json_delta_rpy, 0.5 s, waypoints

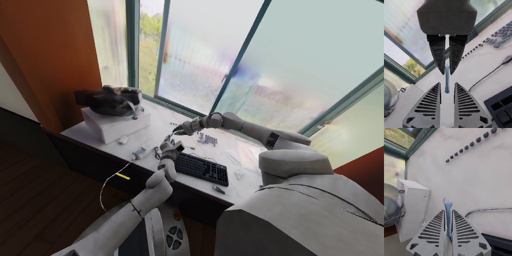R 585 -298 118, 52 40 -75, -47 -60 -64, 18. L 537 -253 109, 88 -38 -29, -47 -60 -64, 36. Base. Head -29 44. Camera 51 -3 653, 63 -51 -59, -40 -86 31

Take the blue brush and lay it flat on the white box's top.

{"right": {"rotation": {"roll": -0.1, "pitch": 0.0, "yaw": 0.0}, "grip": 0.13}, "left": {"position": {"x": 12.4, "y": -5.4, "z": -0.3}, "rotation": {"roll": -0.2, "pitch": -0.5, "yaw": 0.0}, "grip": 0.26}, "base": {"forward": -0.1, "left": 0.0, "turn_left": 0.0}, "head": {"pan": 0.0, "tilt": -0.1}}
